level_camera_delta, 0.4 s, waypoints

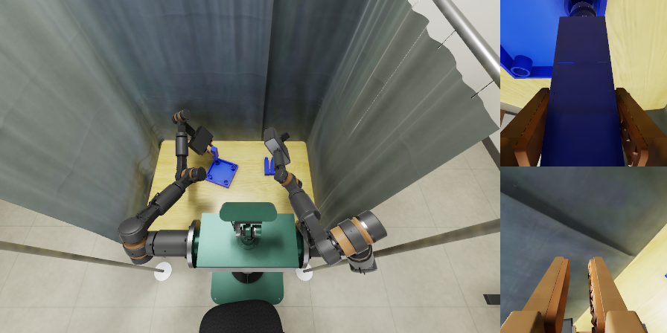R 120 785 592, 3 38 93, 55 77 -33, 10. L -207 1100 693, 58 78 -22, 36 -1 93, 29. Camera 1233, 1 88 48, 100 -1 0

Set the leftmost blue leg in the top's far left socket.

R500499501500500500501 L507510496500500500494
